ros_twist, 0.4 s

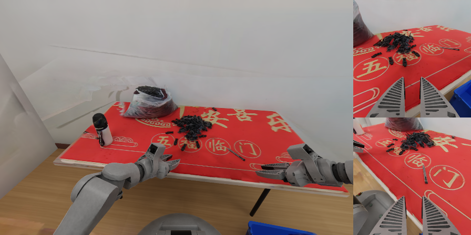R 283 -355 69, 56 42 -72, 59 -80 0, 40. L 348 34 61, 69 -49 -54, -58 -82 0, 39. Base. Camera -118 24 605, 84 0 -55, 0 -100 1

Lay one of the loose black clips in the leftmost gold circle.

right_twist: {linear: {x: 0.000, y: 0.000, z: 0.000}, angular: {x: 0.00, y: 0.00, z: 0.00}}
right_gripper: {position: 0.042}
left_twist: {linear: {x: 0.000, y: 0.000, z: 0.000}, angular: {x: 0.00, y: 0.00, z: 0.00}}
left_gripper: {position: 0.039}
cmd_vel: {linear: {x: 0.048, y: -0.010}, angular: {z: 0.008}}
